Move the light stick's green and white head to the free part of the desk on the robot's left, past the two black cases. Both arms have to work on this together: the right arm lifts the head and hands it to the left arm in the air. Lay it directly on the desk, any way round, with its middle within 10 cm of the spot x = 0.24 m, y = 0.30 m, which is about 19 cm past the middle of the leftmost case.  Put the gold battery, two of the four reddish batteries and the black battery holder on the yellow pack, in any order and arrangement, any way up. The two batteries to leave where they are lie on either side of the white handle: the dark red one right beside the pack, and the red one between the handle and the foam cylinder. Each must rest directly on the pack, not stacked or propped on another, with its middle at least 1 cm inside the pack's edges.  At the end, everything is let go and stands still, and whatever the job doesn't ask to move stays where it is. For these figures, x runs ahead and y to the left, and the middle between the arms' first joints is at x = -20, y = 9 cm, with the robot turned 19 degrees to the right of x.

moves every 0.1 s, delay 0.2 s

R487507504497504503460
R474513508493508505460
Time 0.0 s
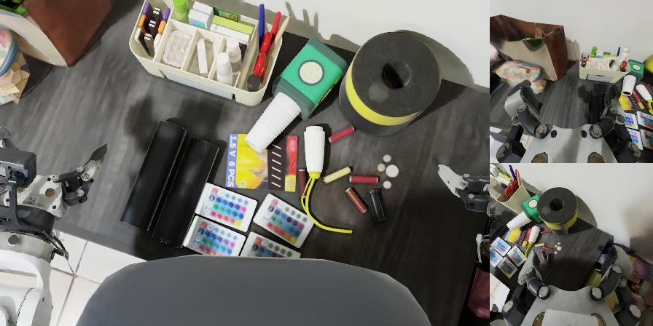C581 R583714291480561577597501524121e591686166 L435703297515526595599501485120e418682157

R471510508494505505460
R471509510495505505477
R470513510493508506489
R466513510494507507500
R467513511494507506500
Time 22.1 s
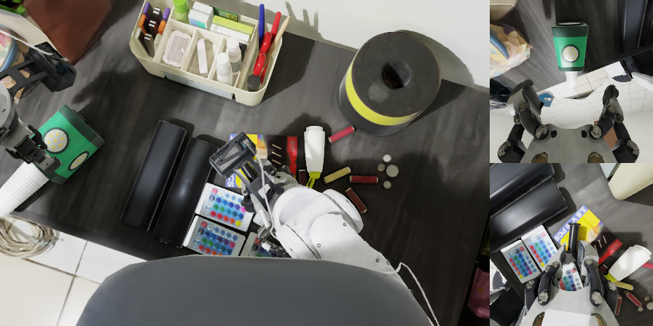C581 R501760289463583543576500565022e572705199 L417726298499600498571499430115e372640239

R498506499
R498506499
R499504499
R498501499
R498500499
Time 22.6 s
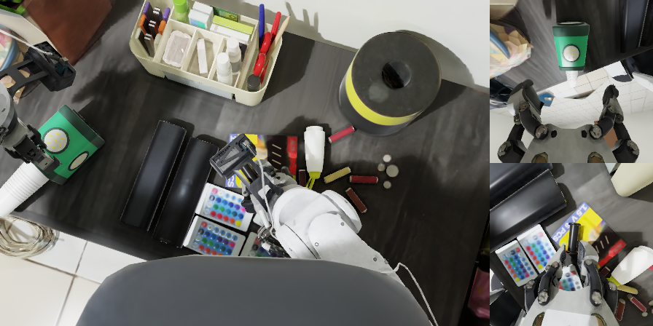C581 R501762289463583543576500565022e571705199 L416726298499600498571500430115e372639239

R498500499
hold
hold
hold
hold
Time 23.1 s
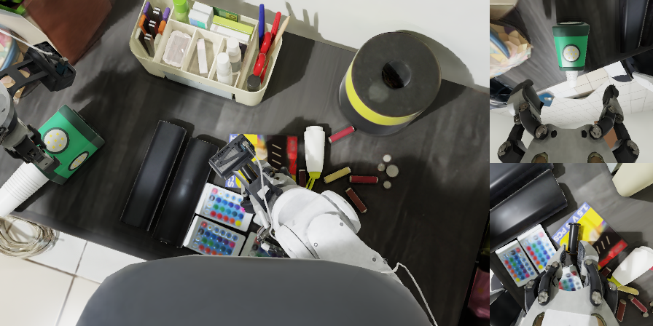C581 R501763289463583543576500565022e571705199 L416726298499600498571500430115e372639239

hold
R500500500500500500514
R500499500500500500509
R500485500500500500507
R500471500
R515477498499501499500
R531491496497502497500
R540499493495502496500
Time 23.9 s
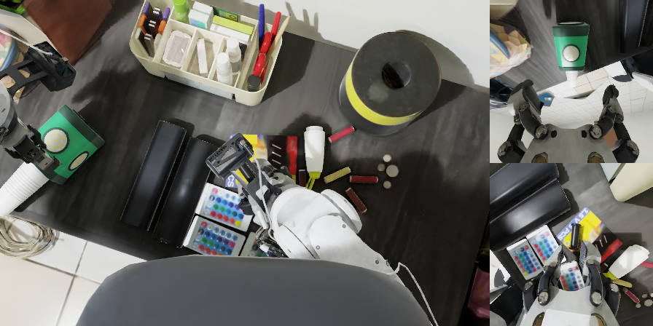C581 R501756288463583542575500566031e572705199 L416726298499600498571500430115e372639239

R525499495497502498500
R526499495497502497500
R531500492495502496500
R539500493495503496500
R527499495497502498500
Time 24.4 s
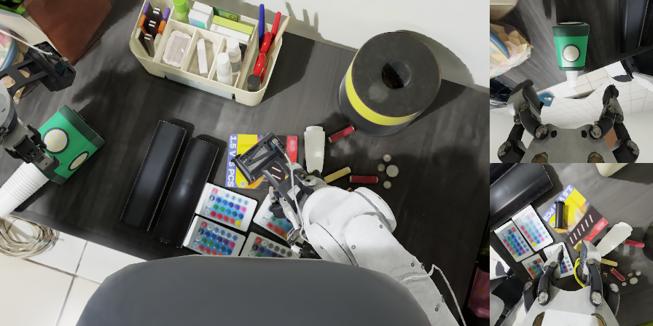C581 R516755285469588537577500564031e579703197 L416726298499600498571500430115e372639239

R527500495497501497500
R532501493495501496500
R539502493495503495500
R527500495497502497500e520490501
R525504494497501497500e522489502
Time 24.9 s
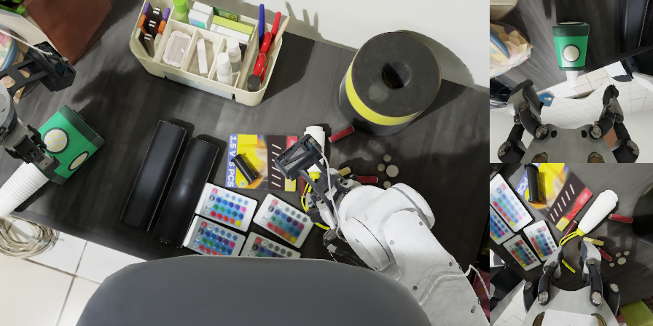C581 R531755282476592530579500562031e586700195 L416726298499600498571500430115e372639239

R528507494496501497500
R528508495496502497500
R524507496497502497500
R517505496498501498500
R510508498e512493504
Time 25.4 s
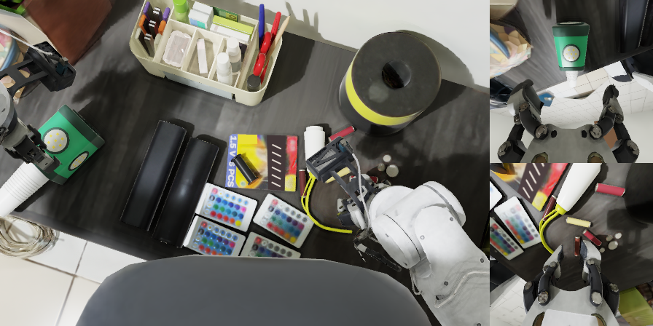C581 R544758280481595525580500560031e594696195 L416726298499600498571500430115e372639239

R504510499e510494505
R502510499
R500508500
R501507501
R500505501
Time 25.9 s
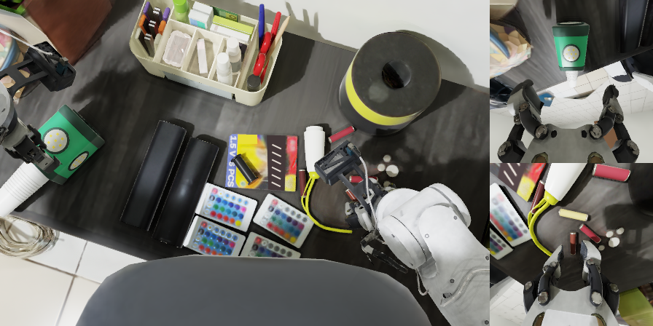C581 R547762278482595524580500560031e597694196 L416726298499600498571500430115e372639239

R500505501e504498505
R500505501e505497505
R502505500
R501502501
hold
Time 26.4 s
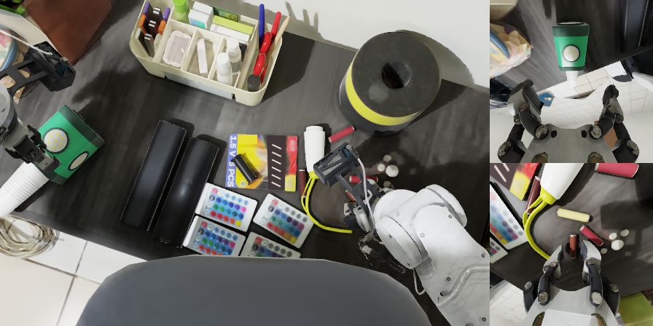C581 R547765279482595524580500560031e598693196 L416726298499600498571500430115e372639239

hold
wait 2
R501500500500500500470
R501500500500500500470
R500500500500500500483
R500500500500500500491
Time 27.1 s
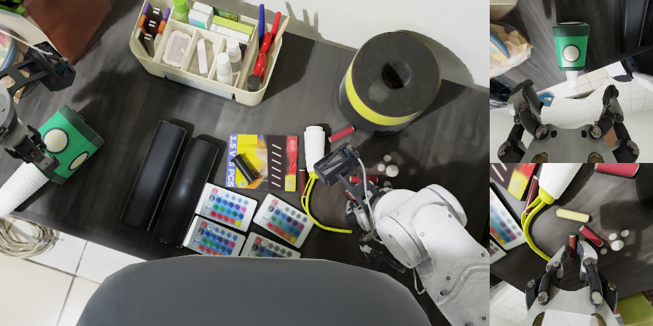C581 R547766279482595524580500560015e598693197 L416726298499600498571500430115e372639239

R500500500500500500491
R500500500500500500491
R500484500
R500468500
R487471508501493500491
R473483513501487500491
R464492514500484501491
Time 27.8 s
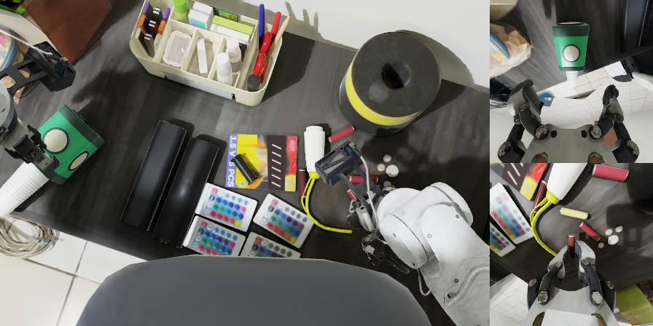C581 R547760278482596523580501560011e599692197 L416726298499600498571500430115e372639239

R465495514500483500491e493503535
R465497514501483500491e494501536
R466498515501483500491
R465500514500483500491
R466501514500484500491
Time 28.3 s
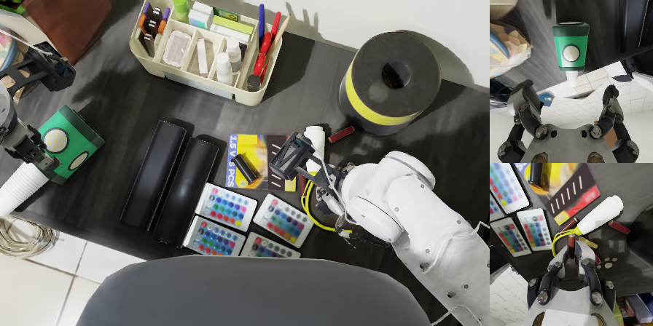C581 R530756284476596517559500581011e595695212 L416726298499600498571500430115e372639239

R479500509501491500491e495496524
R483503507501492500491e498494522
R483506508500490499491
R480505508500490500491
R485503506500493500491
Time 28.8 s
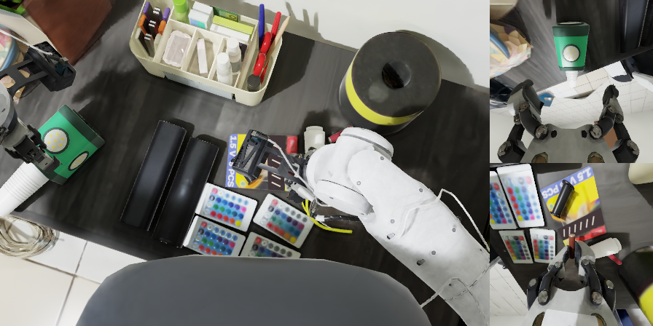C581 R518756288473595512541500591011e589695224 L416726298499600498571500430115e372639239

R494507503e501495511
R498509501e505494507
R503510500
R501508500
R501507500
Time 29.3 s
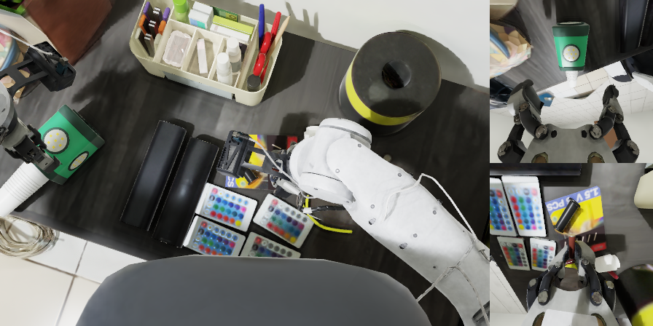C581 R512760290472595509532501595011e586694230 L416726298499600498571500430115e372639239

R500506500
R499506499
R499506499e503497503
R499506498e504496504
R501503500
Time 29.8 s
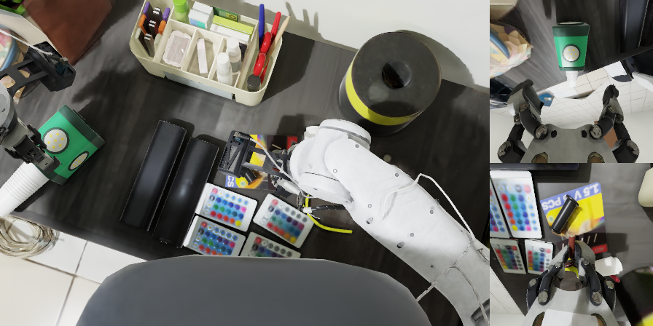C581 R512763291472595509532500595011e586694230 L416726298499600498571500430115e372639239

hold
hold
hold
R500499500500500500521
R501498500500500500521
R500484500500500500516
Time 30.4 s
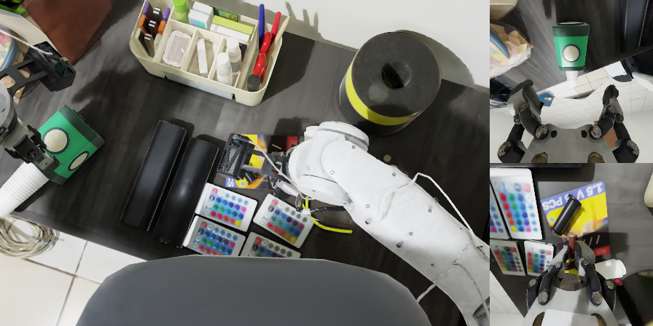C581 R512764290472596509532500595012e587693232 L416726298499600498571500430115e372639239

R500471500
R514475502501497499500
R530486500501494498500
R531494499500494497500e525483501
R530496499500494497500e523481502
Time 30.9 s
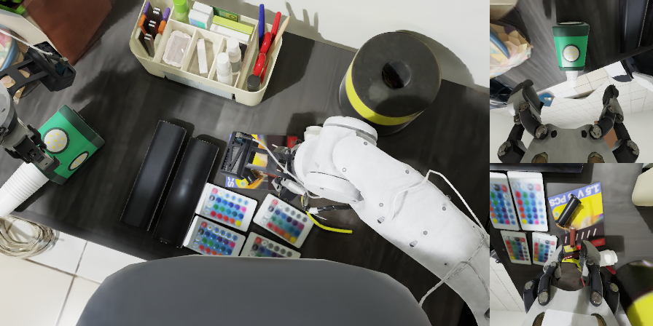C581 R516757290473596508529501596030e590691232 L416726298499600498571500430115e372639239

R533497498500492497500
R531499498500494497500
R530500498500494497500
R533500497500492497500
R531501498500494497500
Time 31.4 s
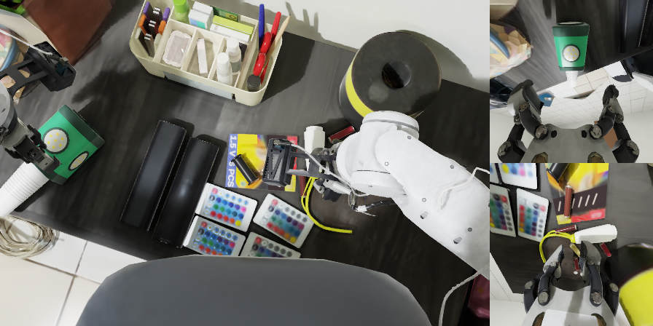C581 R532756289477597504517500599030e601683231 L416726298499600498571500430115e372639239

R528505499500495497500
R526507499500494498500e512487498
R525508498500495498500e511487499
R521507498500496497500
R511504499
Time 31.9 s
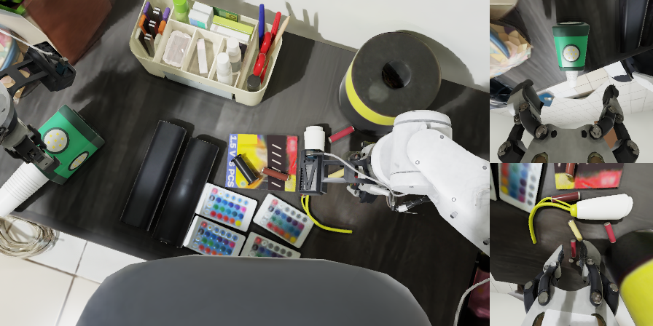C581 R546758287480598501506500600030e607678229 L416726298499600498571500430115e372639239

R503506500
R500509500
R499511499
R499510498e500498504
R499508498e501496505
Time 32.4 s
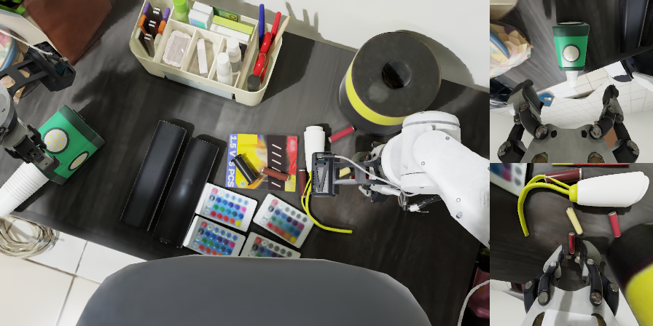C581 R550761288482598502504499600030e609676228 L416726298499600498571500430115e372639239

R502505500
R502505501
R501506500
R499506499
R499504498
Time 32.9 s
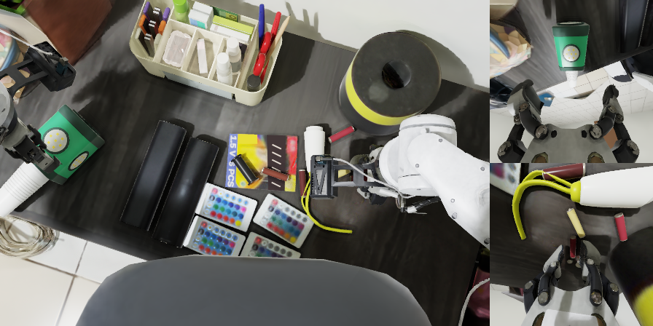C581 R550764288482598501503500600030e608676230 L416726298499600498571500430115e372639239

R499502498
hold
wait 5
R500500500500500500470
R500500500500500500470
R500500500500500500483
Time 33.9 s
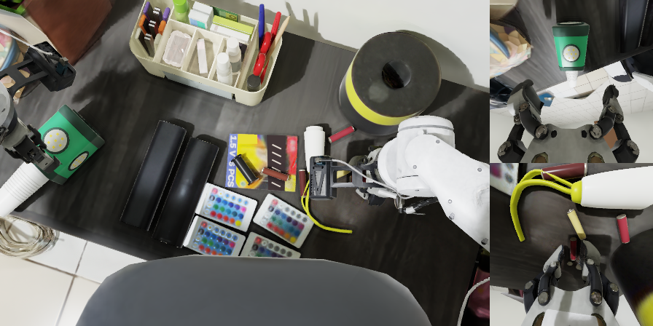C581 R550766287482598501503500600030e608676230 L416726298499600498571500430115e372639239

R500500500500500500491
R500500500500500500491
R500500500500500500491
R500484500
R500468500
R487468509501498501491
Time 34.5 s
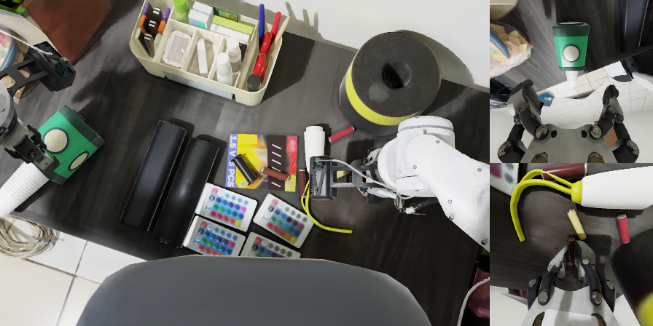C581 R550765286482598500503500600011e608676230 L416726298499600498571500430115e372639239

R475477514501496500491
R471485512501495501491
R470491512501494501491
R469495512500494500491
R468496511500495501491e482498526
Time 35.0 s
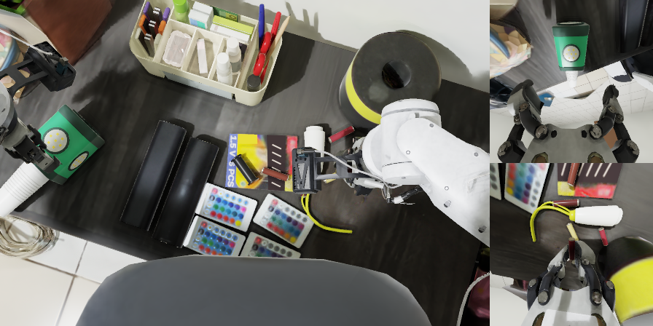C581 R541754290482598500498500600011e605676235 L416726298499600498571500430115e372639239

R469498511500495500491e482495526
R469500513501494499491
R468501512501494500491
R473506510500495500491
R476509510500495500491e479497519
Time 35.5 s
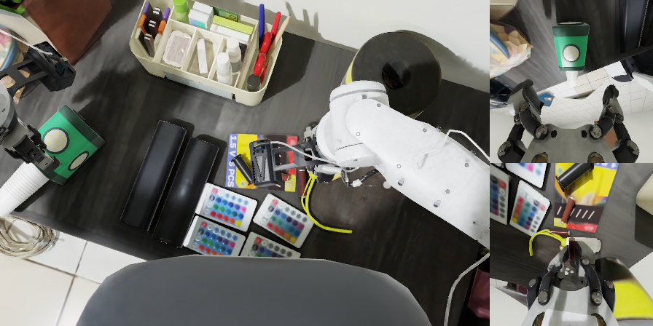C581 R524754294482598498488500599011e595677246 L416726298499600498571500430115e372639239

R479509508500496500491e482494518
R485507509501497499491
R491504506
R496506502
R500509501
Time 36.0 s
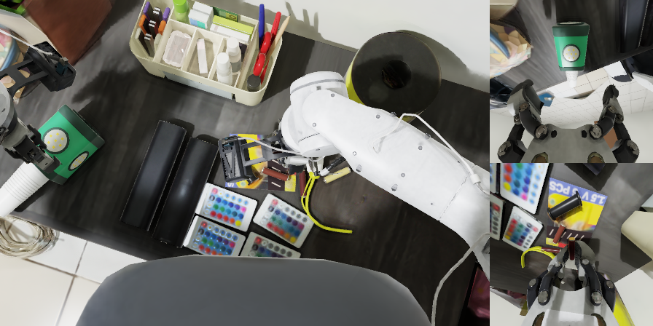C581 R514758298483598497481500598011e585677253 L416726298499600498571500430115e372639239

R501510499e499495504
R500509499e500494505
R501505502
R501504502
R500505501
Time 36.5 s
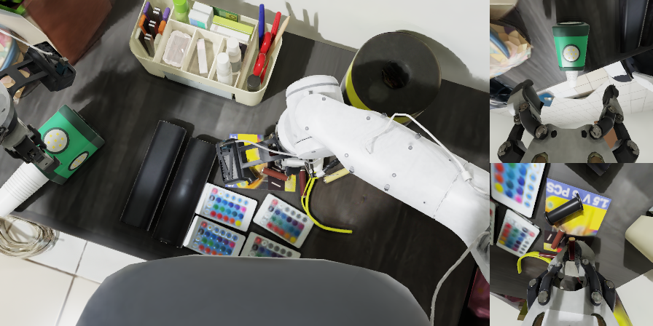C581 R513762298483598497481500598011e584676254 L416726298499600498571500430115e372639239

R500506501
R500505499e499495505
R500503499e501494505
R501500502
R501499502
